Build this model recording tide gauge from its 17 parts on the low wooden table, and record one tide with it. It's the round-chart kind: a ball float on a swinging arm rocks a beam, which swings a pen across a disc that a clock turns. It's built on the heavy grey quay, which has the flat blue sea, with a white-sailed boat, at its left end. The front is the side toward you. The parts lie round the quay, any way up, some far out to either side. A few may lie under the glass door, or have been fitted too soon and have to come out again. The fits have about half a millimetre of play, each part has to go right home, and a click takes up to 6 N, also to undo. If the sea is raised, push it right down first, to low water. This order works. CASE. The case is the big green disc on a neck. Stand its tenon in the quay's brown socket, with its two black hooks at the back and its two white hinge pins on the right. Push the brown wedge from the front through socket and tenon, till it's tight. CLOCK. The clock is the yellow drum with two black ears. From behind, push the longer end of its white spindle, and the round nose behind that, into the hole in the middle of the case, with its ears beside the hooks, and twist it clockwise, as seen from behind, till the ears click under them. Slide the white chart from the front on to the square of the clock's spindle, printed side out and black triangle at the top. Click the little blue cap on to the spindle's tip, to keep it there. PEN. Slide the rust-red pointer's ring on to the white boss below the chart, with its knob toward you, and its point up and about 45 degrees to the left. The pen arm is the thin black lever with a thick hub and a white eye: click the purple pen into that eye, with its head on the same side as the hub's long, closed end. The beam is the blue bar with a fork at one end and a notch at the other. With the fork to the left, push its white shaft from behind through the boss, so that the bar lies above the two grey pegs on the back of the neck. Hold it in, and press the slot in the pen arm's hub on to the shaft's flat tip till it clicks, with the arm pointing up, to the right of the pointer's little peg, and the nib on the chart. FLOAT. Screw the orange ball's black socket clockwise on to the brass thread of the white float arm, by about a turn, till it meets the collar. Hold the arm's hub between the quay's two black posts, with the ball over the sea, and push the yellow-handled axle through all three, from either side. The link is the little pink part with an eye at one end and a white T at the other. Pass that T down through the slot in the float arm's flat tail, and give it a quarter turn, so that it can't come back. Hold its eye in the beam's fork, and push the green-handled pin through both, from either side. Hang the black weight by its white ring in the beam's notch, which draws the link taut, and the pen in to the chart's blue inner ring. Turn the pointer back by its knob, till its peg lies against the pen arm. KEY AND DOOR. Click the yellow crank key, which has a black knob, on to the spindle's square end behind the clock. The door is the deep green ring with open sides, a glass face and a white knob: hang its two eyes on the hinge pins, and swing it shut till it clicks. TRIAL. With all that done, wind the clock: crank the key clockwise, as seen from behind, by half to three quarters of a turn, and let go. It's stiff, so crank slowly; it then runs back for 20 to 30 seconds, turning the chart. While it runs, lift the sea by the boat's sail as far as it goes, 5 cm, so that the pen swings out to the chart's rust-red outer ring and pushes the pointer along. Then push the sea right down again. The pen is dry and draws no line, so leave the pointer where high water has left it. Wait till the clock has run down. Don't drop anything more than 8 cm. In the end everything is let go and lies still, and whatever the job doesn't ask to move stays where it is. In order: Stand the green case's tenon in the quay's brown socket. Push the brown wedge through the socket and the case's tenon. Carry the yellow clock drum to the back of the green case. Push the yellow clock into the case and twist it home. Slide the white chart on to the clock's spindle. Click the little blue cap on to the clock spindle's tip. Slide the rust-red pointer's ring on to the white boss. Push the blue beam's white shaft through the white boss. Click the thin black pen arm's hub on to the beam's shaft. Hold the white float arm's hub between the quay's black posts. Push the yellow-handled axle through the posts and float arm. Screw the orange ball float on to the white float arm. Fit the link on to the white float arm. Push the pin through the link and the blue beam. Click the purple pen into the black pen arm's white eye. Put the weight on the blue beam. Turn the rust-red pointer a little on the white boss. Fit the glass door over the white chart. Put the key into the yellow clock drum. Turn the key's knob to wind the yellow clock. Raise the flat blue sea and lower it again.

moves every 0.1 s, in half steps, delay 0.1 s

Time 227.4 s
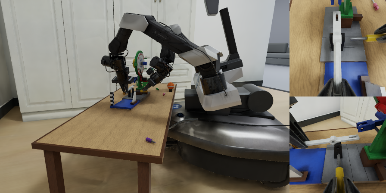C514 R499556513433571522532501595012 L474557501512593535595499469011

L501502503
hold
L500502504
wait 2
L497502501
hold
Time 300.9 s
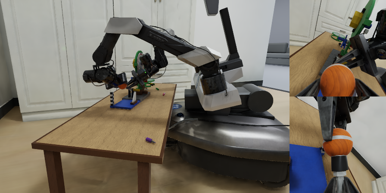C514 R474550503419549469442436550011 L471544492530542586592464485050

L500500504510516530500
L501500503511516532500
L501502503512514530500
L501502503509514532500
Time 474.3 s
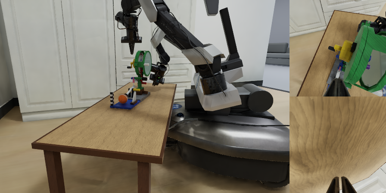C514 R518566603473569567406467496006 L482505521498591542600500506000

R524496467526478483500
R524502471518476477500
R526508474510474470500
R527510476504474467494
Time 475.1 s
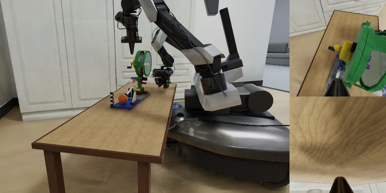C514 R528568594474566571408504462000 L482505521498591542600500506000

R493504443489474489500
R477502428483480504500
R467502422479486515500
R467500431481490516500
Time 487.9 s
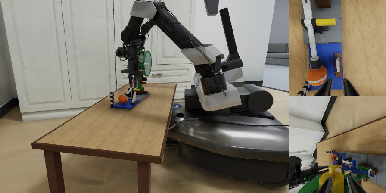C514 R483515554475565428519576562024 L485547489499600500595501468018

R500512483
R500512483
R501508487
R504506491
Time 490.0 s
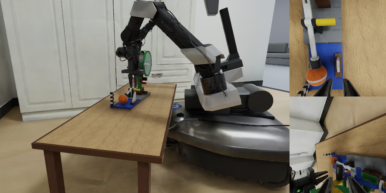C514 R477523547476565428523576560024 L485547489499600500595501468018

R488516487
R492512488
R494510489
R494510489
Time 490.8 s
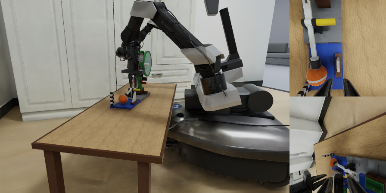C514 R475527543476565427523576560018 L485547489499600500595501468018

R497500501502502501488
R497500501502500501488
R497498501502500501488
hold
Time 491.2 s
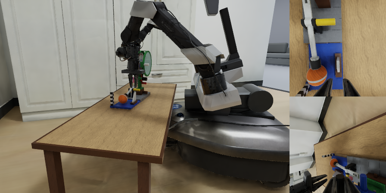C514 R475527543476565428524576561012 L485547489499600500595501468018

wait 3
L502500501
L505498504501498498500
L505498504
L504498501
L504500501
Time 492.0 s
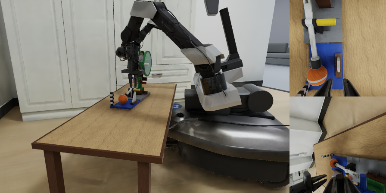C514 R475527543476565428524576561012 L485547489499600500595501468018

L504498501
L504500501
L504500501
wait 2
L504522510
L506538517
L507548520
L508538512
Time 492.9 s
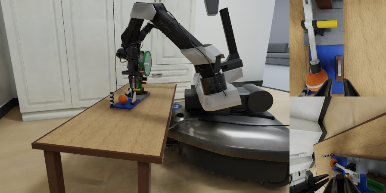C514 R475527543476565428524576561012 L486550491499600501595501469018

L508532507497500501500
L504528506
L504524506
L503524503
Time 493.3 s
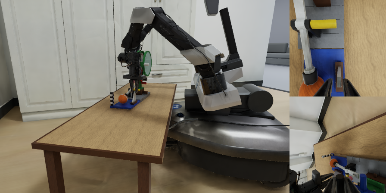C514 R475527543476565428524576561012 L486555493499600501595501469018

L504520501
L502518501
L503518499
L501520498
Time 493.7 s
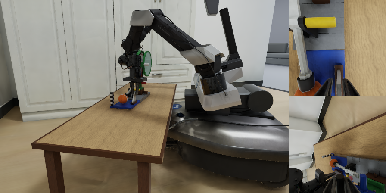C514 R475527543476565428524576561012 L487558494499600501595501469018

L501516496
L500510496498500499482
L499506497498500499482
L499506497500500500494
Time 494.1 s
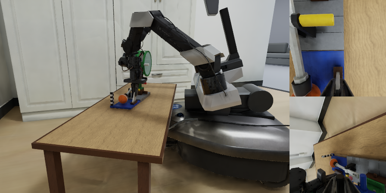C514 R475527543476565428524576561012 L487560494499600501595501469006

L499506497500500500494
L498504499499500502494
L499504497
L498504499
L498504499
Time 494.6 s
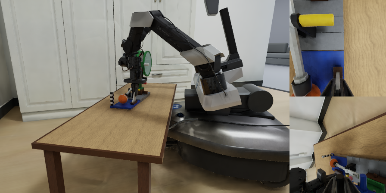C514 R475527543476565428524576561012 L487560494499600501595501469006

L498504499
L498504499
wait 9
R501500507
R503498514
R506494517
R505494519
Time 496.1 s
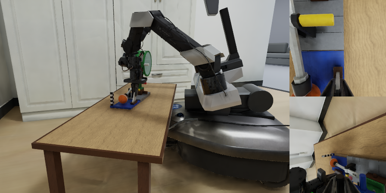C514 R475527544476565428523576561012 L487560494499600501595501469006

R505494519
R505490519
R504488521
R505486519
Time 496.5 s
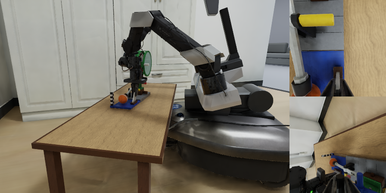C514 R476527545477565428523576561012 L487560494499600501595501469006

R503484519
R503482519
R502482516
R503480514
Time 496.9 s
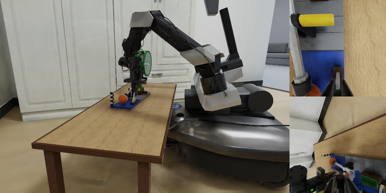C514 R476525547477565428523576561012 L487560494499600501595501469006

R502478512
R502478512
R501476509
R500474506
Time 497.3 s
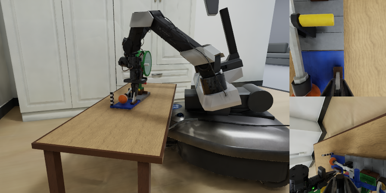C514 R477524549477566428524575562012 L487560494499600501595501469006

R499474502
R499472497
R498472495
R496472494
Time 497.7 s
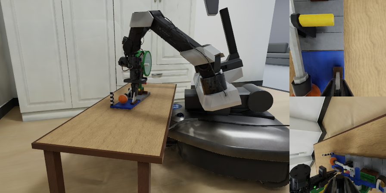C514 R477522549477567429524575562012 L487560494499600501595501469006

R495470491
R496470490
R494470487
R493472484494500504490
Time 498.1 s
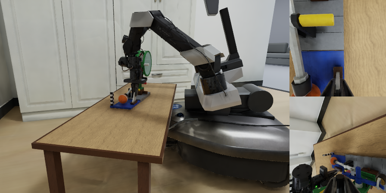C514 R477520549477568430525574563012 L487560494499600501595501469006

R493474480494500504490
R492474477494500504490
R491476475496498505490
R490478472496498505490
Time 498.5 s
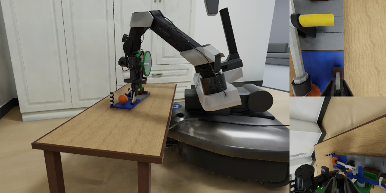C514 R476518548477568430526574562012 L487560494499600501595501469006

R488482470494498504490
R489484468494498504490
R489488468496498505490
R489492468496498505490
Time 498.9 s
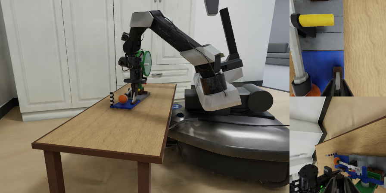C514 R475516546477567430526574562012 L487560494499600501595501469006

R489498468496498505490
R490504470
R491508473
R493510475
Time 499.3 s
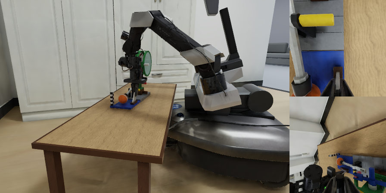C514 R474515543475565428524576561012 L487560494499600501595501469006

R493514480
R492516482
R494518483
R495520485
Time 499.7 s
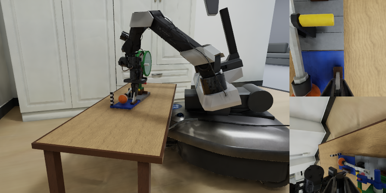C514 R473516540476564428524576560012 L487560494499600501595501469006

R497518490
R496512494
R496508499
R498506499
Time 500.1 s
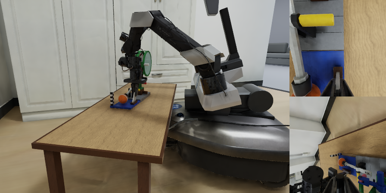C514 R473517538476564427523577560012 L487560494499600501595501469006

R497506501
R497504501
hold
hold
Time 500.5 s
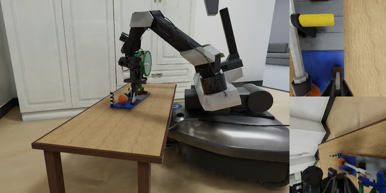C514 R473517538476564428523576560012 L487560494499600501595501469006

hold
hold
hold
hold
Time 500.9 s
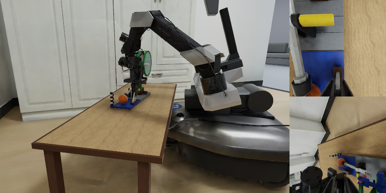C514 R473518538476565428523576560012 L487560494499600501595501469006

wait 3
R499498502500500500516
R499500502500500500516
R500500500500500500513
hold
hold
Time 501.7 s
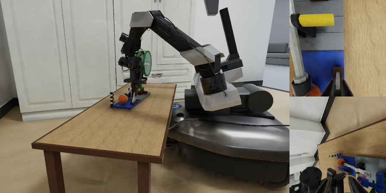C514 R473518538476565428524576561027 L487560494499600501595501469006

hold
hold
hold
hold
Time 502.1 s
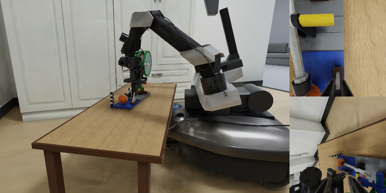C514 R473518538476565428524576561027 L487560494499600501595501469006

R507484516
R511470532
R511460543 L498492499
R507456546 L496482499
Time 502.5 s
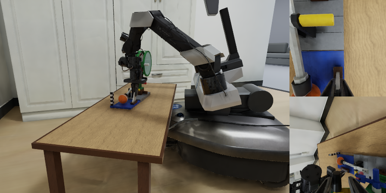C514 R474516541477565428524576561027 L487560494499600501595501469006

R503470531 L498476499
R499484514 L500470500
R499494504 L500464500
L498458499
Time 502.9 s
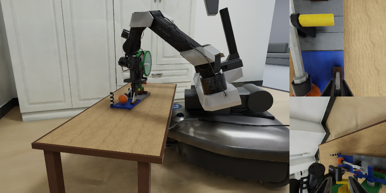C514 R475511545475565428524576561027 L487559494499600500595501469006

L498452499
L498450499
L498448499
L498450499
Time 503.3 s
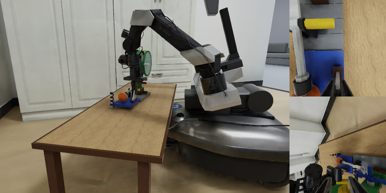C514 R475511546476565428524576561027 L487556494500600499595500469006

L498458499
L498460499
L498458499
L498458499
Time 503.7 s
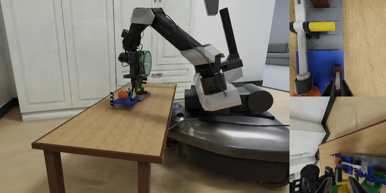C514 R475511546476565428524576561027 L487553494500600499595500469006

L498458499
L498458499
L498462499
L498466499
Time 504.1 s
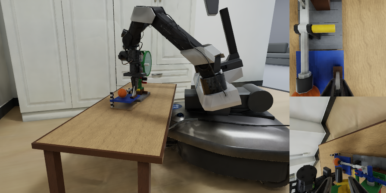C514 R475511546476565428524576561027 L487551494500600499595500469006

L498470499
L498470499
L498470499
L500470500
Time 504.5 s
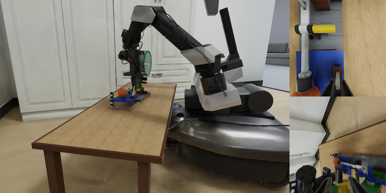C514 R475511546476565428524576561027 L487550494500600499595500469006

L498476499
L500488500
L500494500
hold
